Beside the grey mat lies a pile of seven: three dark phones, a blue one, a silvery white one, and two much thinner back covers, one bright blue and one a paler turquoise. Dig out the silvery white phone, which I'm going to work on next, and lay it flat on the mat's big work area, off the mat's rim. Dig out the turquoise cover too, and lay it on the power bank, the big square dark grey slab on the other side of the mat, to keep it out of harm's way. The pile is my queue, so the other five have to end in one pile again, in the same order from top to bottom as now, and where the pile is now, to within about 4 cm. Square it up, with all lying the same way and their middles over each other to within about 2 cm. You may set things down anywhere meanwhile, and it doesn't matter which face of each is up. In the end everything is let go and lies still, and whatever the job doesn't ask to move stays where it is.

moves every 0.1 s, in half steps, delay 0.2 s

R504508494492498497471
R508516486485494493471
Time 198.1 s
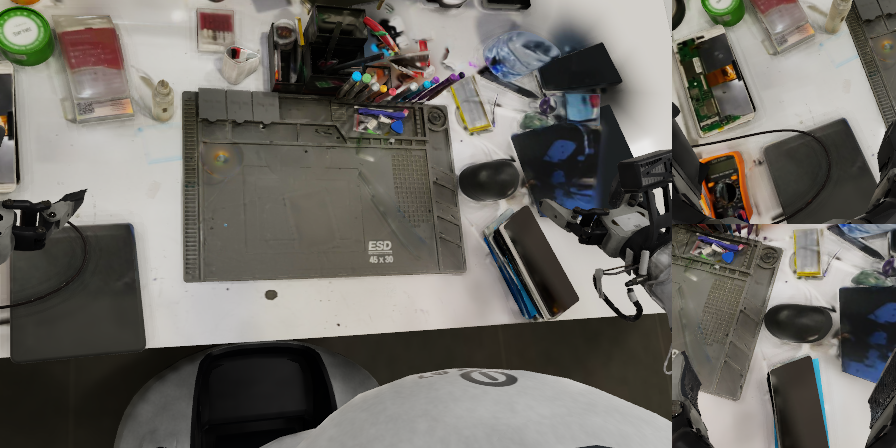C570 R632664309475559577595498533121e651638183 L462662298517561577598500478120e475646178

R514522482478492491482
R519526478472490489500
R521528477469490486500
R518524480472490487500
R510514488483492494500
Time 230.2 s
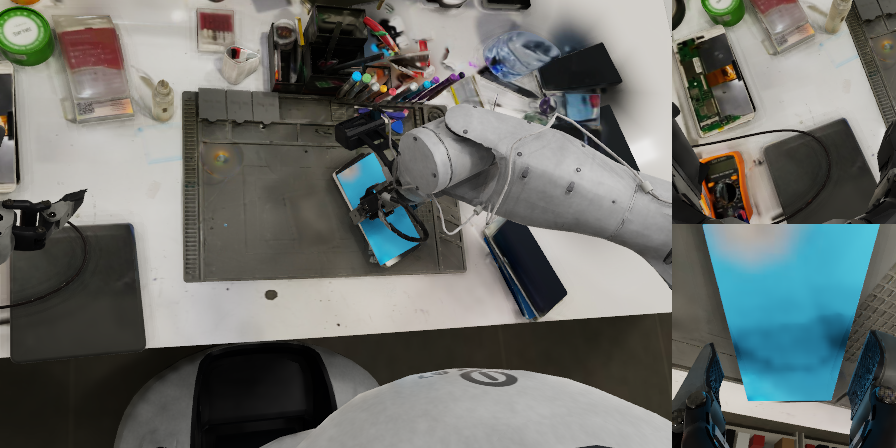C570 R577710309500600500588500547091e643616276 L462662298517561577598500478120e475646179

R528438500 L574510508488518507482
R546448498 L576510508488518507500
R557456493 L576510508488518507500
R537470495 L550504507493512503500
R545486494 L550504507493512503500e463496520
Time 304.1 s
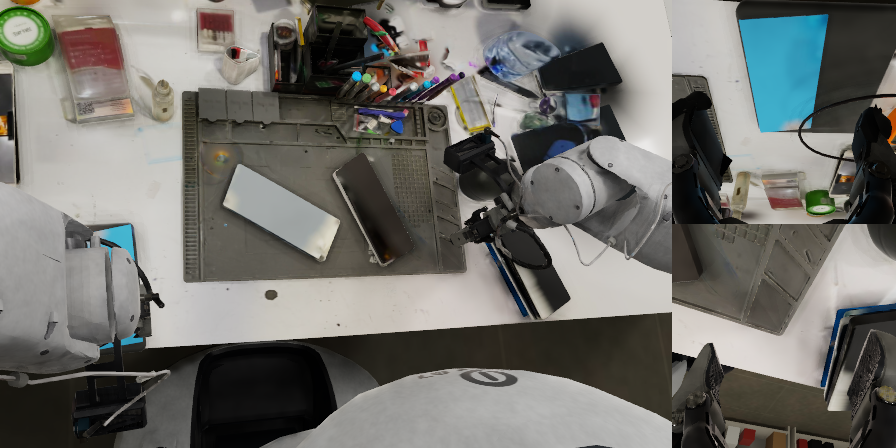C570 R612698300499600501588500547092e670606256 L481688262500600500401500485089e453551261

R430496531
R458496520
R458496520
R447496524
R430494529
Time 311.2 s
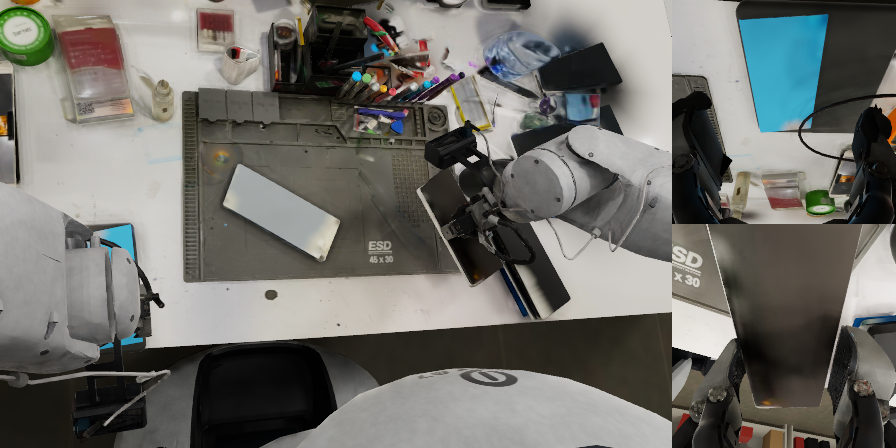C570 R609697299500600500587500549061e669602260 L481688262500600500401500485089e453551261

R545496489
R557496487
R576498482
R546496491
R545496489
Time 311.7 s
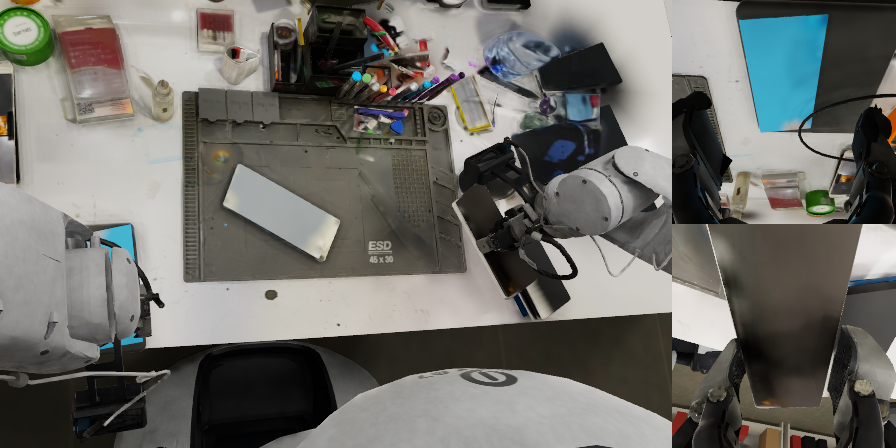C570 R622697295500600500587500549061e676600250 L481688262500600500401500485089e453551261

R556496485
R572498481
R546496491
R536508493502504499490
R534516494
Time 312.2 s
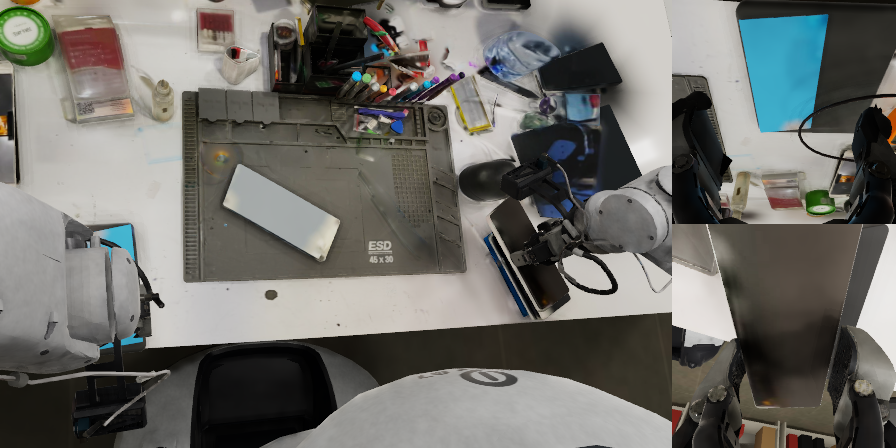C570 R635697291500600500587500549061e681597240 L481688262500600500401500485089e453551261

R539520490
R529516493
R518510496
R509512496
R506514500
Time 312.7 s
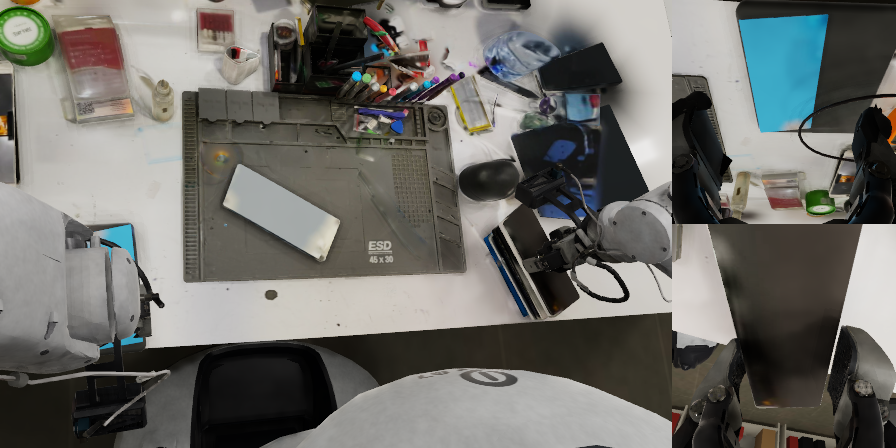C570 R642700290500600500588500548061e682596236 L481688262500600500401500485089e453551261

R504514500
R503512501
R503512501
R502510499
R502510499
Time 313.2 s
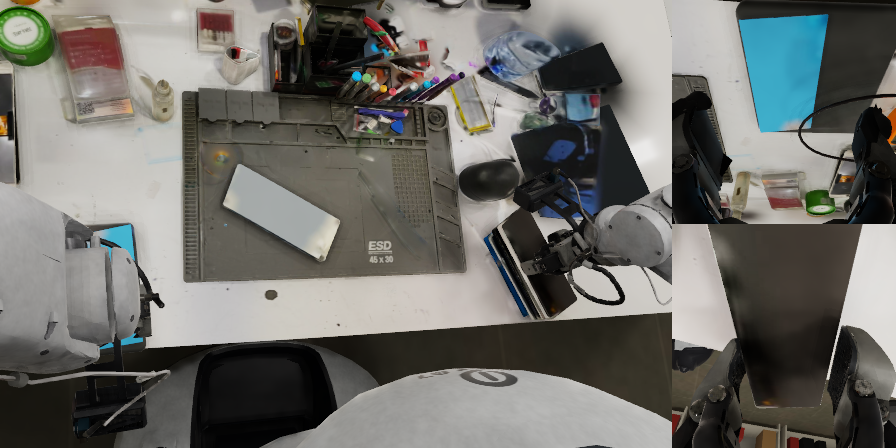C570 R643704289500600500588500548061e682597236 L481688262500600500401500485089e453551261

R503510501
R501506502500500500532
R501500502500500500532e500510496
R501498502500500500524e500508496
R504500499500500500506
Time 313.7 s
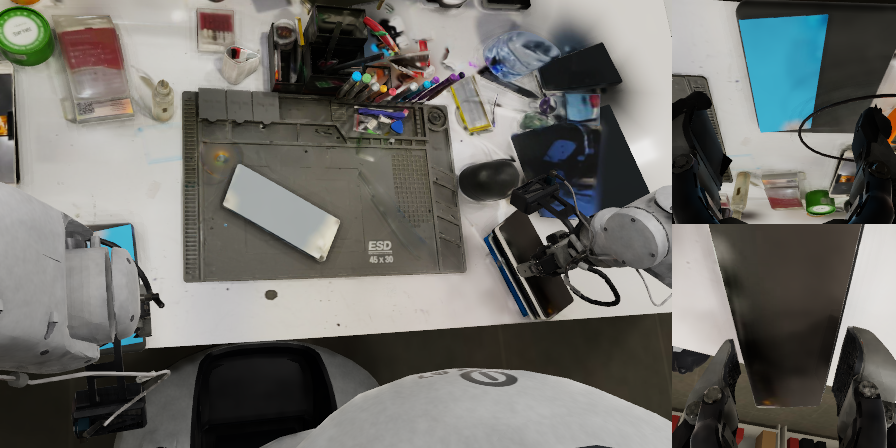C570 R644706289500600500588500548077e681597237 L481688262500600500401500485089e453551261

hold
hold
hold
hold
hold
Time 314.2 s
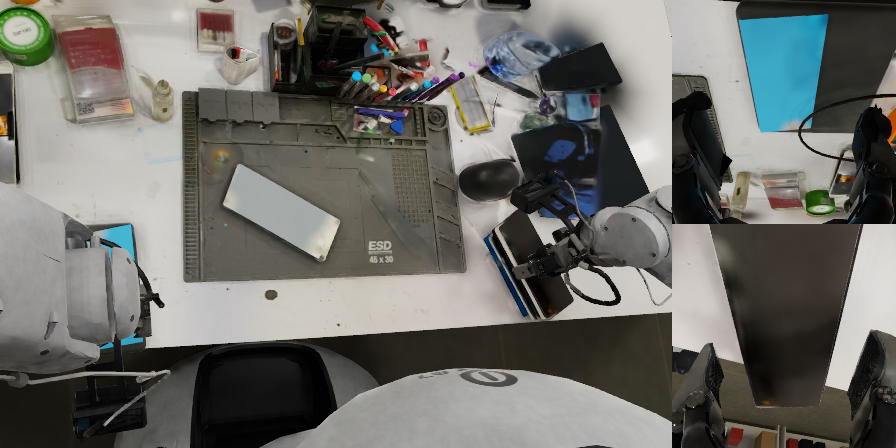C570 R644705290500600501588500548092e681598236 L481688262500600500401500485089e453551261

hold
hold
R498476501
R498450501
R490420519
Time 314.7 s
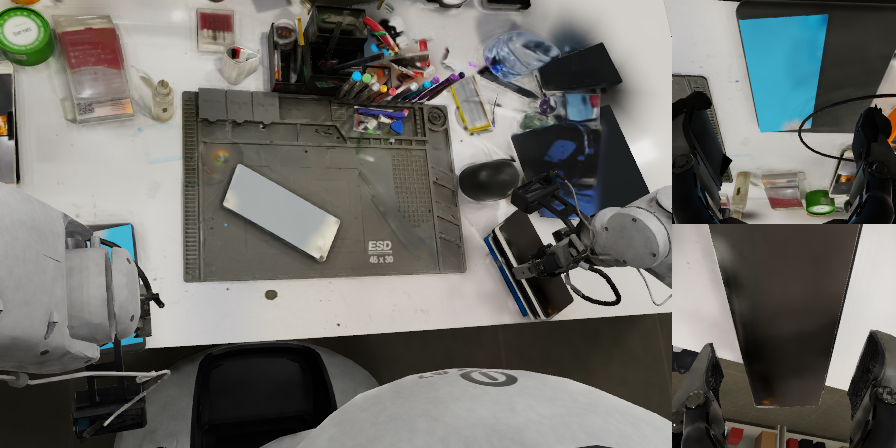C570 R644705289500600500588500548092e682598236 L481688262500600500401500485089e453551261

R482404530
R470404550
R465412560
R467432553
R473448542
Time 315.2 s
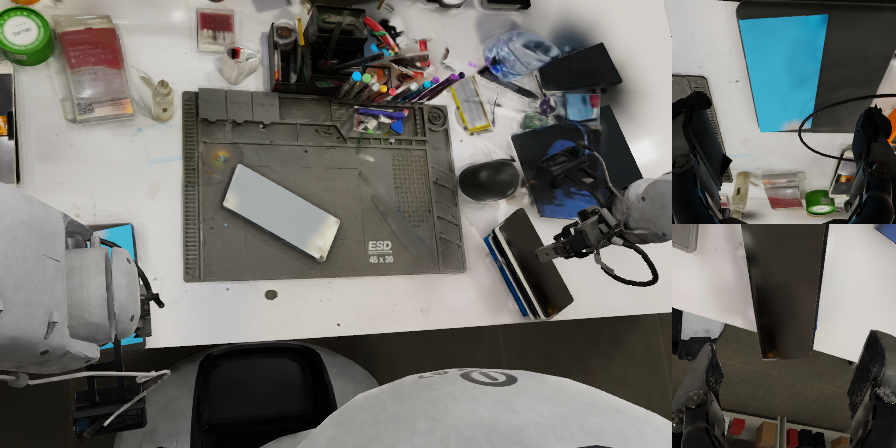C570 R641685295501600499588499548092e682595234 L481688262500600500401500485089e453551261

R484474521
R491490510
R494498500
R494498500
R494498500
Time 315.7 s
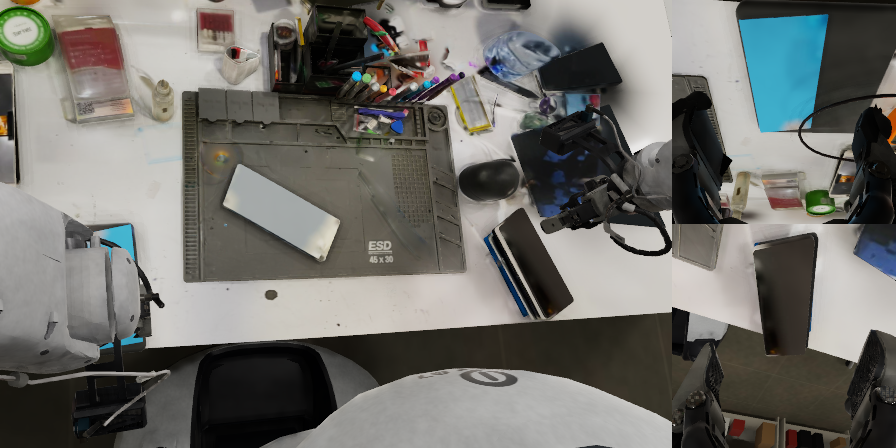C570 R638677302501600501588499548092e681595239 L481688262500600500401500485089e453551261

hold
hold
hold
hold
hold
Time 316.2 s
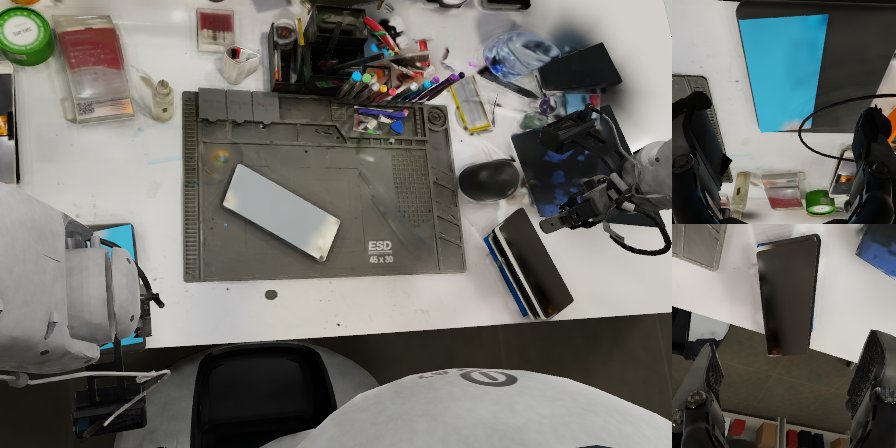C570 R637677302500600501588500548092e681595239 L481688262500600500401500485089e453551261

hold
hold
hold
hold
hold
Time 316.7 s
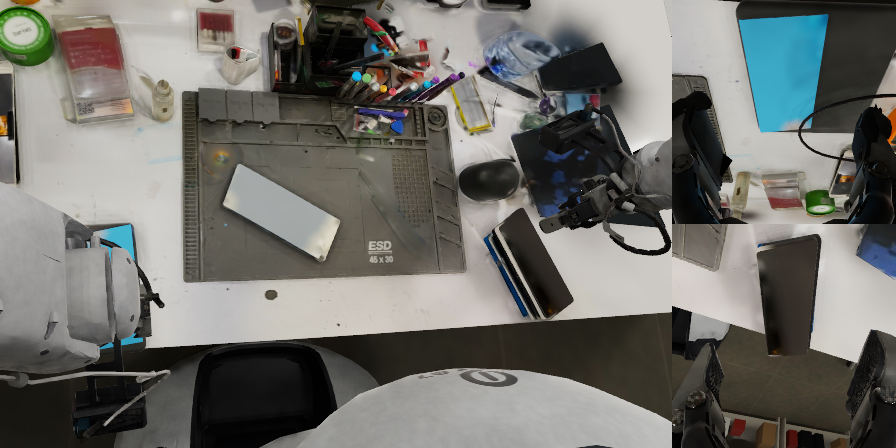C570 R637677302500600501588500548092e681595239 L481688262500600500401500485089e453551261

hold
hold
hold
hold
hold
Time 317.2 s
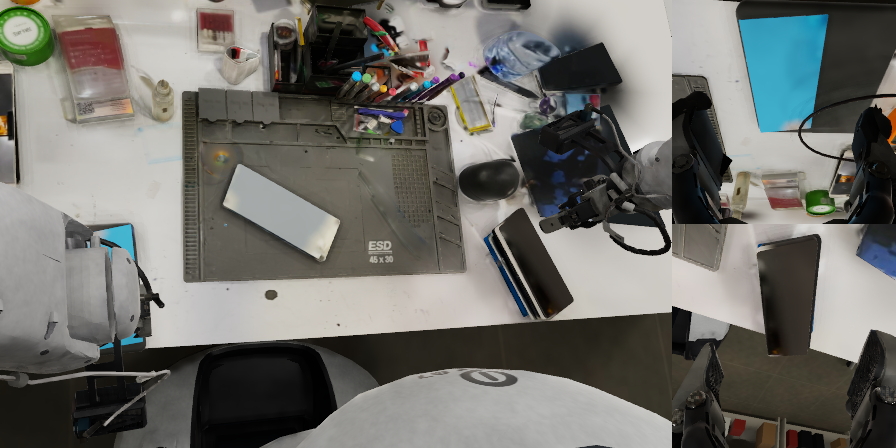C570 R637677302500600501588500548092e681595239 L481688262500600500401500485089e453551261

done
